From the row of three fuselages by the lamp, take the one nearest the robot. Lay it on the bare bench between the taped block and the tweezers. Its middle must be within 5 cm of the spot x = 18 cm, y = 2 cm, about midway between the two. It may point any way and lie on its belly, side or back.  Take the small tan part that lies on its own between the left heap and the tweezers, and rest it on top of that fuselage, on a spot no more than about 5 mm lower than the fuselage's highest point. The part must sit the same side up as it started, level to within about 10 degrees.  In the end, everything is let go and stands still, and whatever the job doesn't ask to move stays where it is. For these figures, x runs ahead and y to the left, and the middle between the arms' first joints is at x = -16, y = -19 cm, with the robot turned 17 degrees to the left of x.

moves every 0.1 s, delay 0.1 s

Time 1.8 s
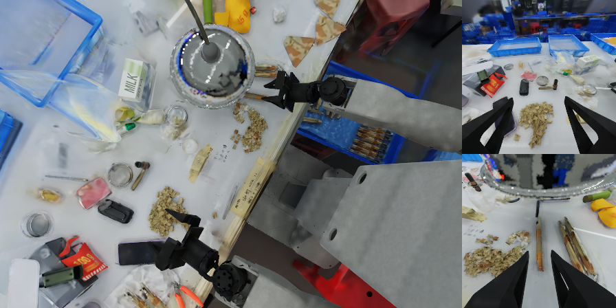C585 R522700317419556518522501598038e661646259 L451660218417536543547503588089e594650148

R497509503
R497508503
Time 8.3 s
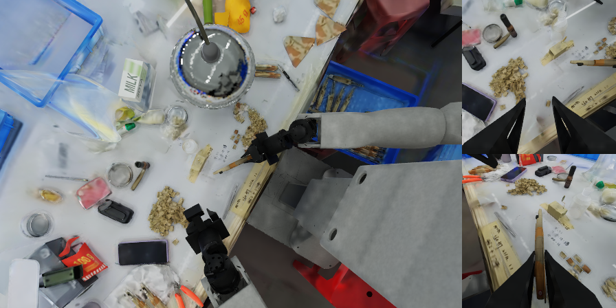C585 R503703260427557463456501590016e651651275 L475688221470585544589507546046e548636105

R475501482500496501500 L511526479482510491495e386438470
R474505474500494499500 L510528476481511491495e387439480
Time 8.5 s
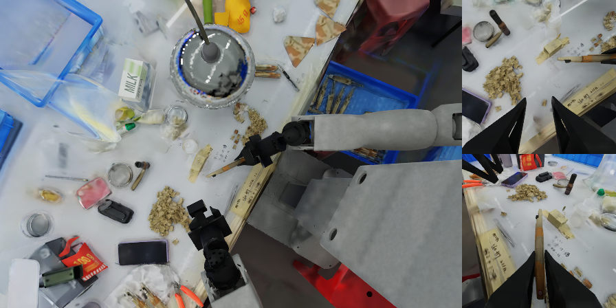C585 R500704257427557462453500588016e646653274 L479691222476587543591505542041e538632102

R480501485500497500500 L503523474483508493500e403444485
R484504490 L501526473482509493493e410448494
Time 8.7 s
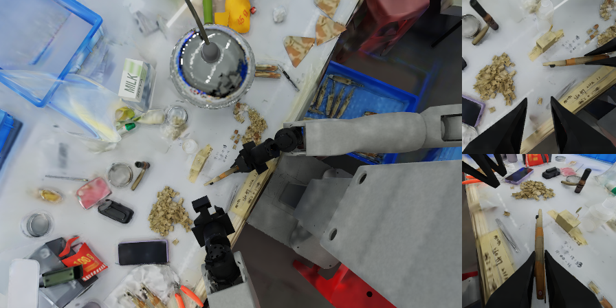C585 R495705252430558459451501587016e642654274 L481693222481590539593504537039e528627100

R489511490500499501500 L501529474482509493494e416453501
R492515487 L500530475483509493500e422457506
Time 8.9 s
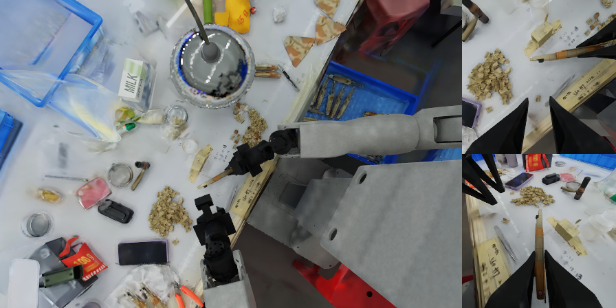C585 R493706251428557460451500587016e639655273 L483696222485592536594503534033e520624100

R494512488 L499528477484508493500e430461509
R495507492 L496528478486507495500e439466510
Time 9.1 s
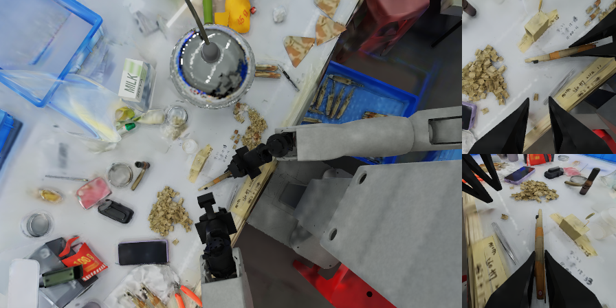C585 R493711248430558459450501586016e638656272 L485698221489594532595501530033e514621101

R496505497 L492526479488505496500e448471510
R497504500 L490523481489504497500e455474510
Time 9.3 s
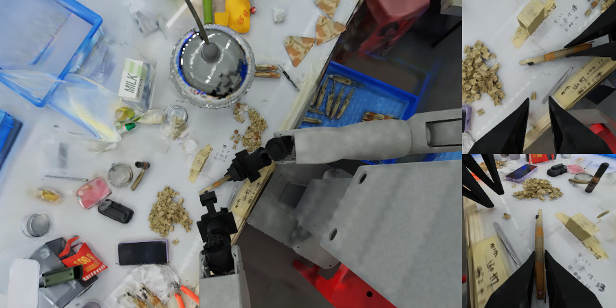C585 R492711247430558458450501586017e637656271 L486702220492596529596500527033e508618102

R498504500 L488520484492503498500e463478509
R499505500 L487516488494502499500e469482509
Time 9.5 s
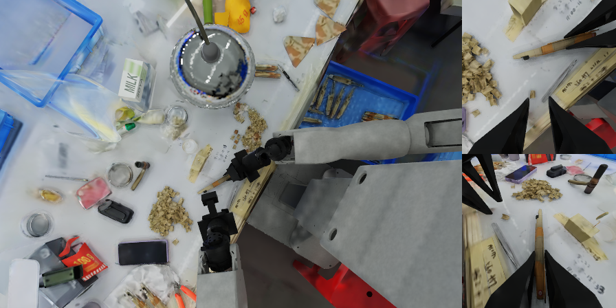C585 R492712247430558459450501586017e637656271 L487705218495597525597499525033e503616103

R499505499 L486513491495501500500e476486508
R498505499 L486509494497501501500e482490507
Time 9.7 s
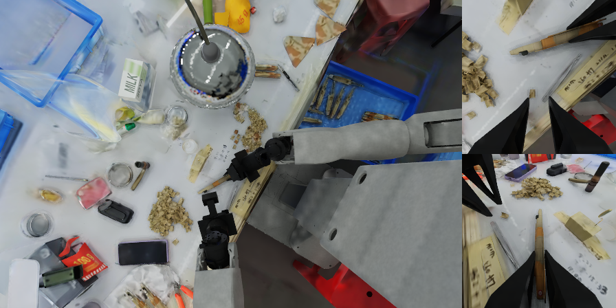C585 R492713247430558459450501587017e636656271 L486708216497598521597498524033e499614105

R498502499 L487502499
L492498499
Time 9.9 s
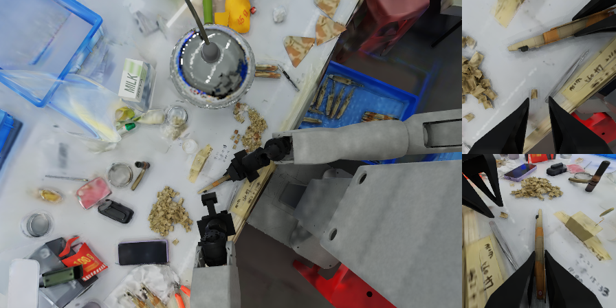C585 R491713247429557458450501586017e636656271 L485709216496598521597499523033e497613106

L496499497
L497500497
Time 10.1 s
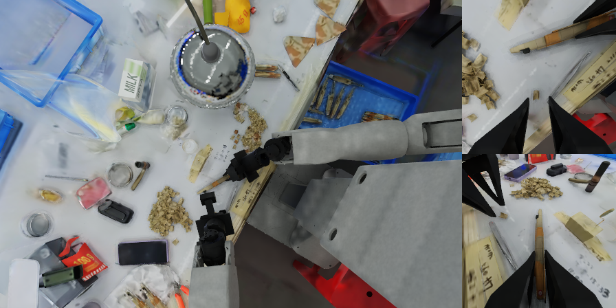C585 R491713247429557458450501586017e636656271 L485709216496598521597499523033e496613106

L497500497
L498500497
L498500498
hold
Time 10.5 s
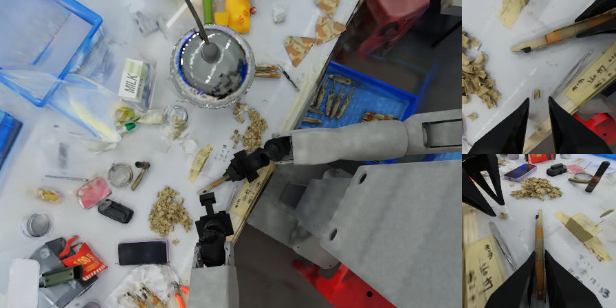C585 R491713247429557458450501586017e636656271 L484709216496598520597499523033e496613106

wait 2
R500501500500500500490 L498507498500501500494
R501502500 L497514496500503500494
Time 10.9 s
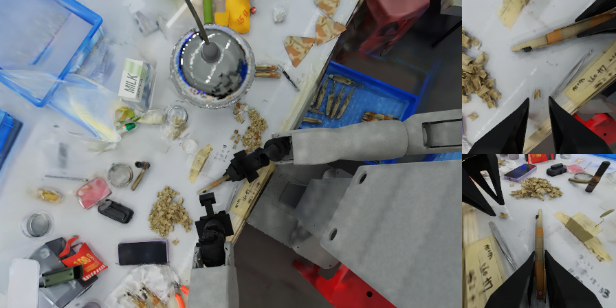C585 R491713247429557458450500586017e636656271 L484710216496598521597499523031e496612106

R501502500500500499521 L495516497499503501495
R501501500500500499521 L499515499e491498507
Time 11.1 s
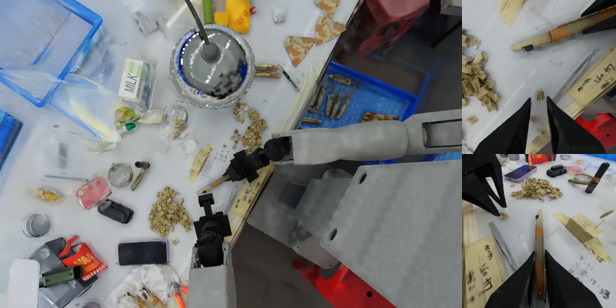C585 R491713247429557458450500586021e636656271 L482713213496598520598500521027e496612106

R500501500500500500515 L500510503e490498507
R499498500 L497504507
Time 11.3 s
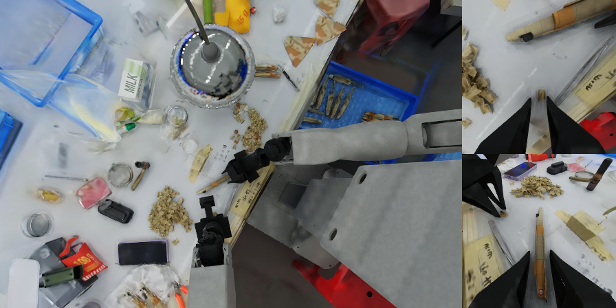C585 R492714247430558459450501586035e636656271 L483716212496598519598500520026e494611107

R503490502 L498503506502500500481
R507482505 L499502506502500501482
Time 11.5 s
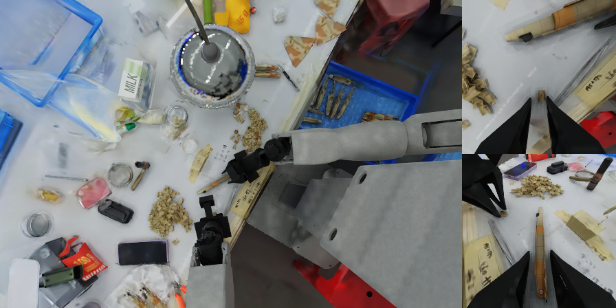C585 R492714247429557459450501586035e636656271 L482716213495598519598501521015e493611107

R514474509 L502502507502500500493e492497506
R523475515 L504502507e490496507
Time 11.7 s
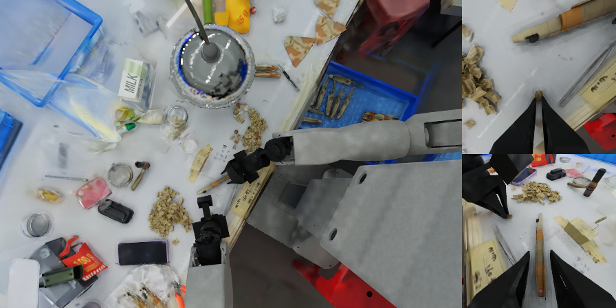C585 R492707247428556459450500586035e639655272 L481716213494598519598502521010e492610108

R523483513 L504502507
R524486512500499499507 L503501507
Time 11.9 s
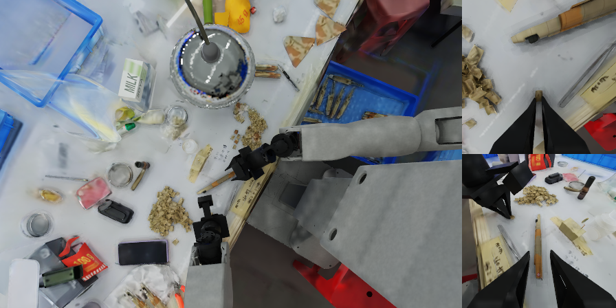C585 R497703251428557459450499587035e643654274 L481716213494598519598502520010e491609108

R524485512499499500507 L503502507
R524486514500500500505 L504502507
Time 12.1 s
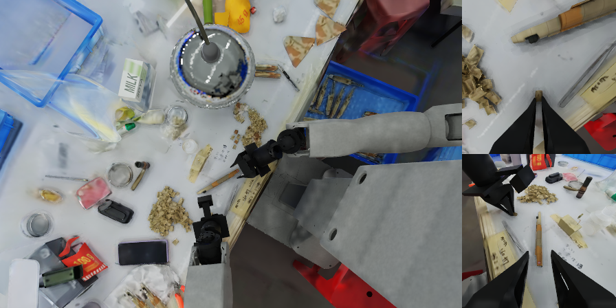C585 R501700253429557458450500586041e647652276 L481716213494598519598502520010e491609108

R522489511 L504502507e491496506
R515493506 L504502507e489495507
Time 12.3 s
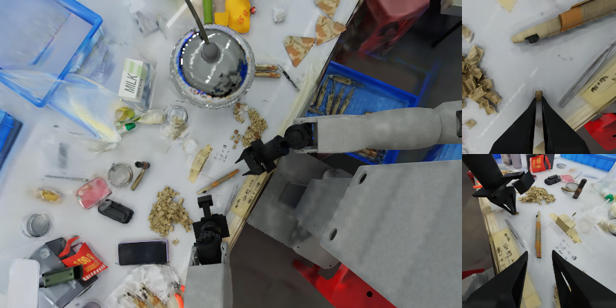C585 R505698255429557459450499586042e651650277 L481716213494598519598502521010e490608109

R511494505 L504502507
R510493506 L503501507
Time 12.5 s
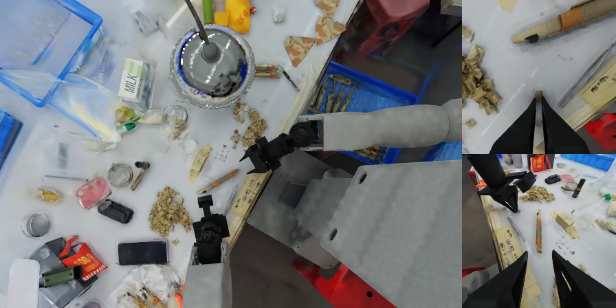C585 R507697256429557459449500586042e654649278 L481716213494598519598502520010e488607109

R509493506 L503502507
R509496505 L504502507
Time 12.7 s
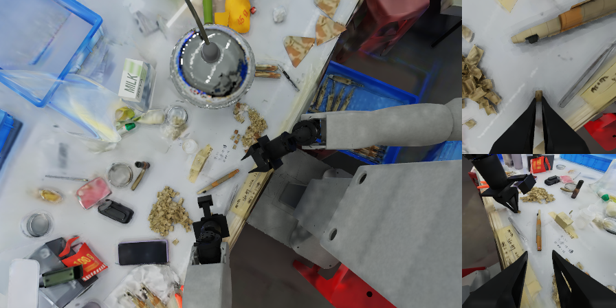C585 R509696257429557459450499586042e655648279 L481716213494598519598502520010e488607109

R508496504 L504502507e492497506
R507495503 L504502507e492496506
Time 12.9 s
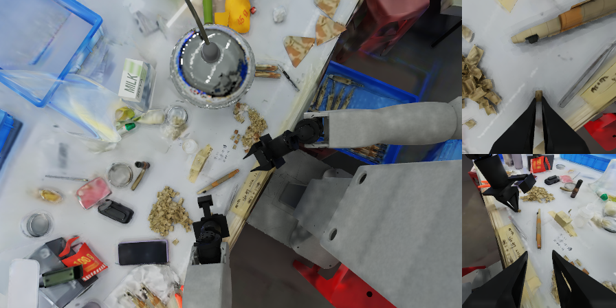C585 R510695258429557459449500586042e656648279 L481716213494598519598502521010e487606110

R507495504 L504502507
R507496504 L503502507
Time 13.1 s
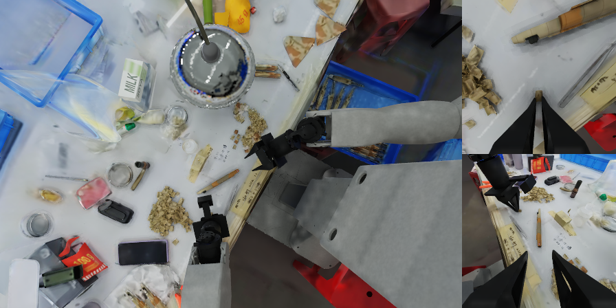C585 R511694258429557459450499586042e658647280 L481716213495598519598501521010e486606110

R505498503 L505502506
R502499502 L504502506
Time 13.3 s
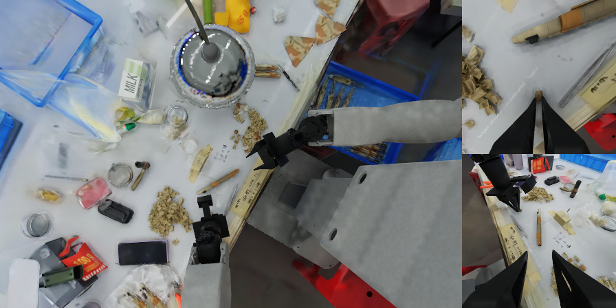C585 R512694259429557459450500586042e658647280 L481716213495598519598501521010e486606110

L504502506
L504502506
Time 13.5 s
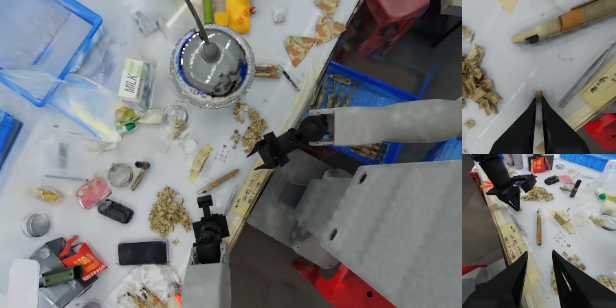C585 R512694259429557459449500586042e658646280 L481716213495598519598501521010e486606110

L504501506
L504501506
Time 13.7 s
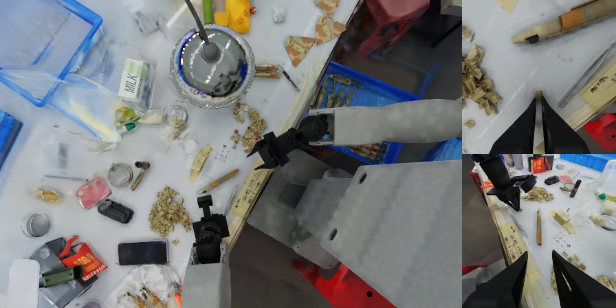C585 R512694259429557459449500586042e658646280 L481716213495598519598501521010e486606110

L504502506
L504502506
L504501506
L504502506
L504502506
L504501506
L504501506
L504491508502500499495
L505480509502500499495
L507468515501500499495
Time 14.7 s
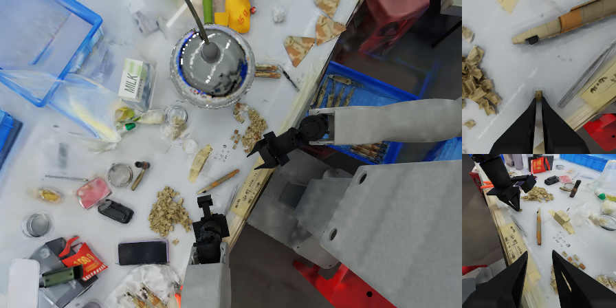C585 R512694259429557459449500586042e659646280 L483714215496598521598499521010e486606110

L505460520500501500506
L502471528
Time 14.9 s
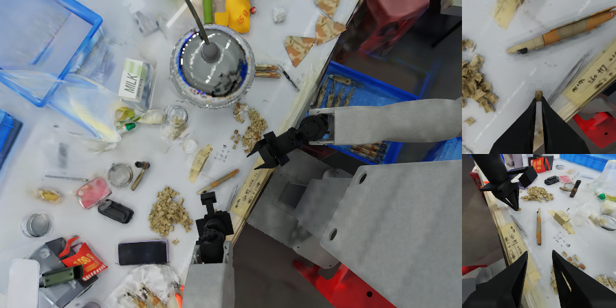C585 R512694259429557459449500586042e659646280 L485707218497598521598499521010e486605110

L504485534e484506526
L510495538e482510534
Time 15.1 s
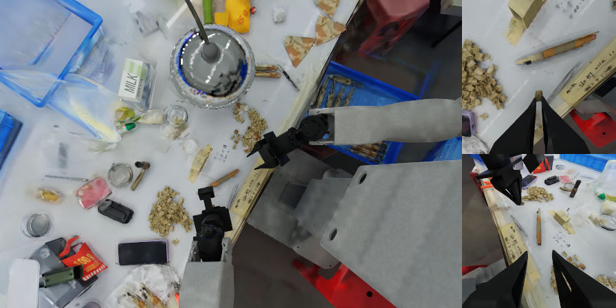C585 R512694259429557459449500586042e659646280 L482703223494598521597501522010e484606113

L512495543
L507495539
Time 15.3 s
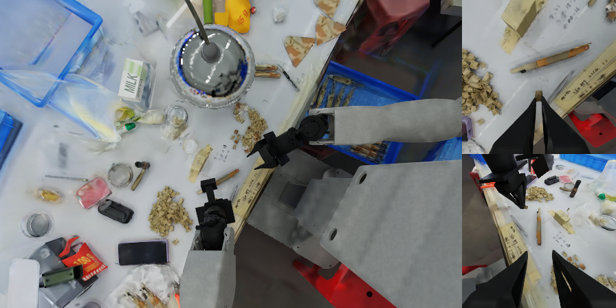C585 R512694259429557459449500586042e659646280 L486703230496598521598499521010e481608119

L505498530
L507500523e486502525
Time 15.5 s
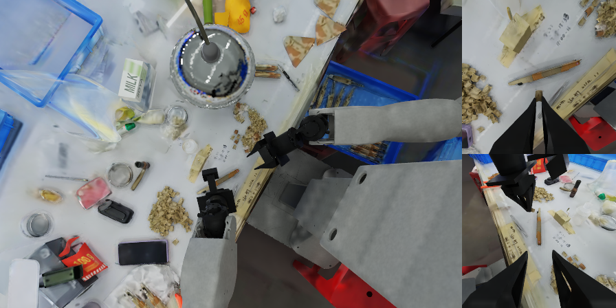C585 R512694259429557459449500586042e659646280 L486703236496598521598500521010e480610123

L507500518e485497523
L501500515
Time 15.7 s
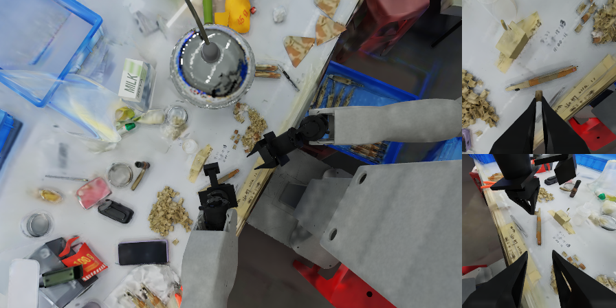C585 R512694259429557459449500586042e659646280 L488704238497598520598499521010e478611127

L498502511
L501506505
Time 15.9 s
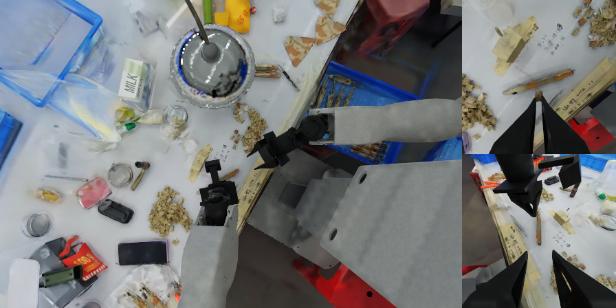C585 R512694259429557459450500586042e659646280 L487704240496598521598499521010e477611128

L502507504
L503507505
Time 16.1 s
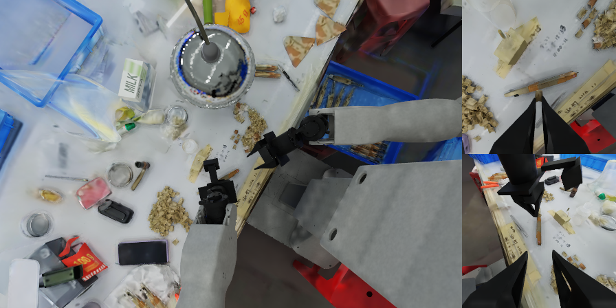C585 R512694259429557459450500586042e659646280 L486705240496598521598500521010e477611129

L504507505e495500510
L505506504e495499509
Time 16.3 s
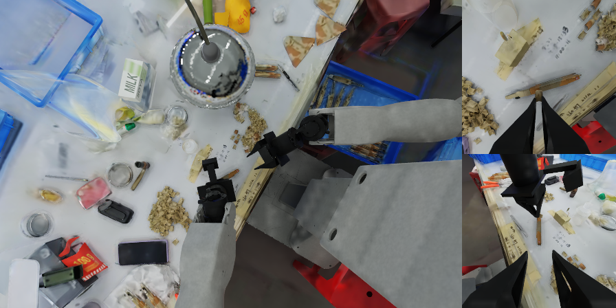C585 R512694259429557459450500586042e659646280 L486707241495598521598500522010e477612130

L504502503
L501498505
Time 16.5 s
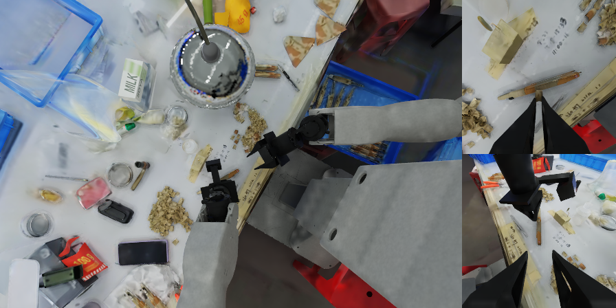C585 R512694259429557459449500586042e659646280 L488709240497598520598499521010e477612130

L500497505
L501497505
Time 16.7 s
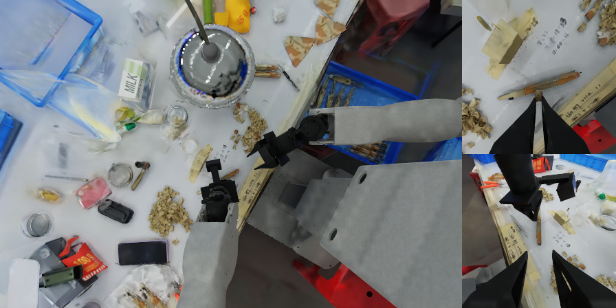C585 R512694259429557459449500586042e659646280 L488709240496598520598499521010e477612130

L501497504
L501497504
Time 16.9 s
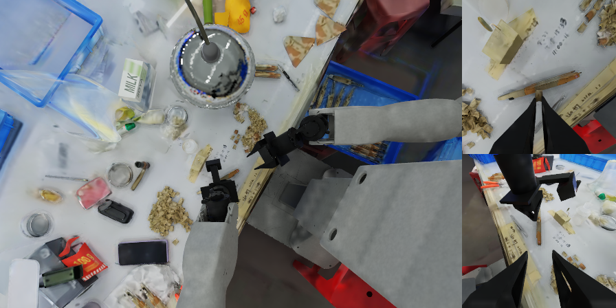C585 R512694259429557459449500586042e659646280 L488708240496598521598499521010e476611131

L502498503
L502499502
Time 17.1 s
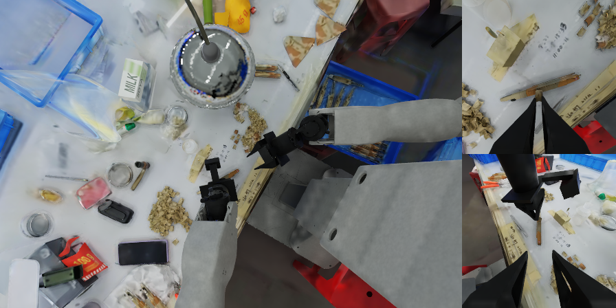C585 R512694259429557459449500586042e659646280 L487707241496598521598500520010e476611131

hold
hold
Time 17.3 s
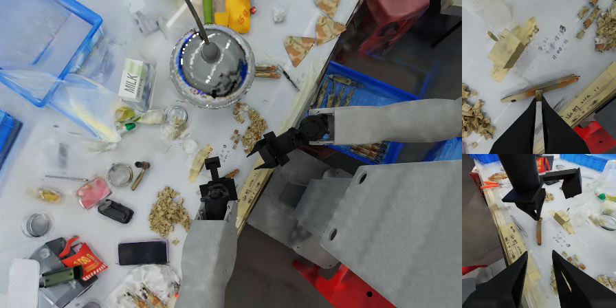C585 R512694259429557459449500586042e659646280 L487707242496598521598500520010e476611131

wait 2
L500504499
L501506499
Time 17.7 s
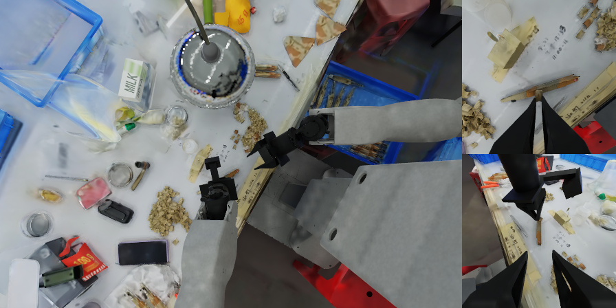C585 R512694259429557459449500586042e659646280 L487707241496598521598500520010e476611132

L501507499
L500507499
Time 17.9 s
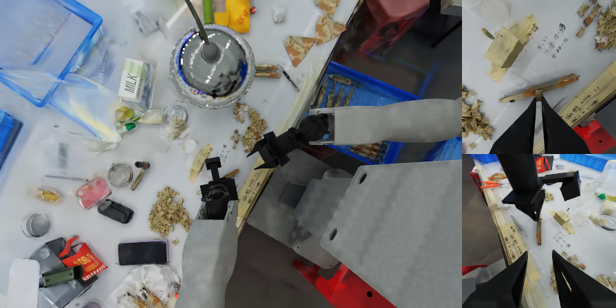C585 R512694259429557459449500586042e659646280 L487708241496598521598500520010e476612132

L500508499
L500505500
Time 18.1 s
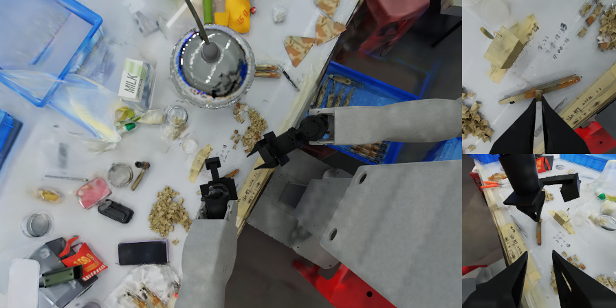C585 R512694259429557459449500586042e659646280 L487709241496598521598500520010e476612132

L501503500
L501502500
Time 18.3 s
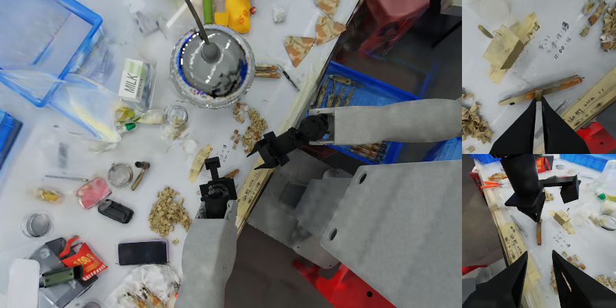C585 R512694259429557459450500586042e659646280 L487710242496598521598500520010e476612132

L501502499
L501502499
L501502499
L501501499
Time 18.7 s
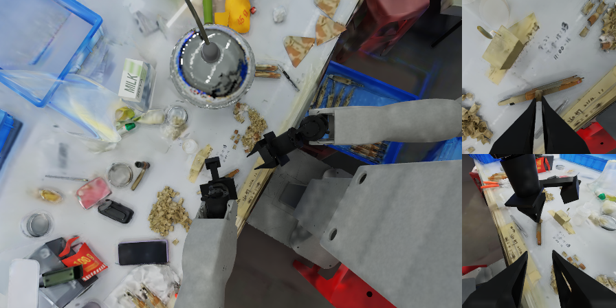C585 R512694259429557459449500586042e659646280 L487710242496598521598500520010e476612132

hold
hold
